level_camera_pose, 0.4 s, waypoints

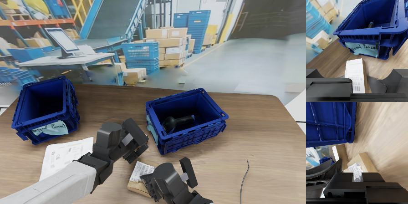R -41 566 174, -38 67 64, 32 74 -59, 0. L -93 547 304, 41 56 72, 66 37 -66, 74. Camera 607, 0 71 70, 100 1 0
R490641293462567564532574441000 L477637326541556572566537434074

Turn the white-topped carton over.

R499647289469574559540567437000 L475640328540558571566536434074
